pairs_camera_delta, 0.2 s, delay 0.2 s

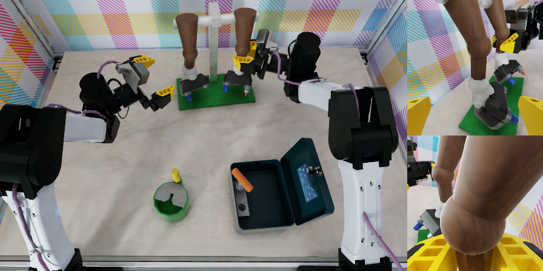R 100 -233 751, -95 -27 15, 30 -93 23, 28. L -119 -167 727, 80 -54 25, 59 78 -20, 94. Camera 701, -2 -49 -87

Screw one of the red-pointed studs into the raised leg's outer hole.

R: position x=+8 y=-5 z=-1 rotation rx=+1.2 ry=+1.1 rz=+2.4 grip=+14 | L: position x=+0 y=+0 z=+0 rotation rx=+0.0 ry=+0.0 rz=+0.0 grip=+1
